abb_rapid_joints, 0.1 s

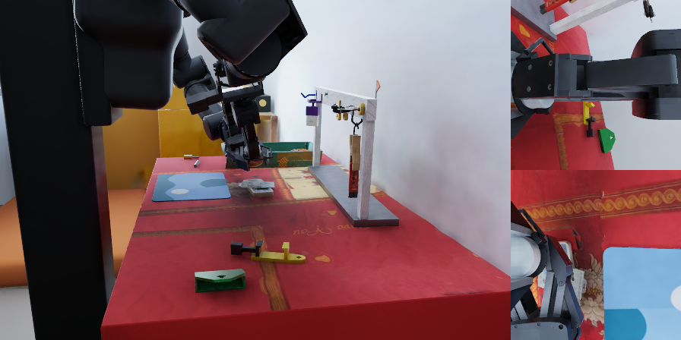R joints -50 -55 92 -141 58 -1 69, 220 -51 133, 20 28 -94, -5 96 27, 41. L joints -18 48 -76 -103 9 -19 -8, 229 -49 98, 18 -96 -22, -96 -13 -24, 41. Camera 73 -1070 334, 15 96 -24, 99 -15 0
T_ROB_R: MoveAbsJ [-50.4,-54.5,92.5,-140.7,57.7,-0.6,69.2], vmax, fine, tool0;
T_ROB_R: g_MoveTo 41.0;
T_ROB_L: MoveAbsJ [-18.1,48.1,-76.2,-102.7,9.2,-18.8,-7.7], vmax, fine, tool0;
T_ROB_L: g_MoveTo 41.5;

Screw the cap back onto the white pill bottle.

T_ROB_R: MoveAbsJ [-47.0,-55.0,91.2,-141.8,56.9,7.9,69.7], vmax, fine, tool0;
T_ROB_R: g_MoveTo 0.0;
T_ROB_L: g_MoveTo 0.0;
